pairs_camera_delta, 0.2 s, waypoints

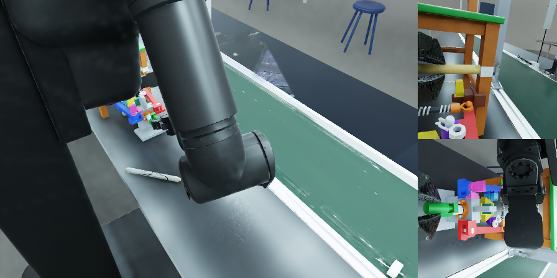R -159 -60 992, -52 -7 85, 80 -40 45, 17. L -305 -237 1133, -18 -39 90, 21 88 42, 14. Camera 717, 0 -75 -66

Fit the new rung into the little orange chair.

R: position x=-11 y=+11 z=-4 rotation rx=-0.4 ry=-0.3 rz=-0.1 grip=-17 | L: position x=+0 y=+0 z=+0 grip=-14
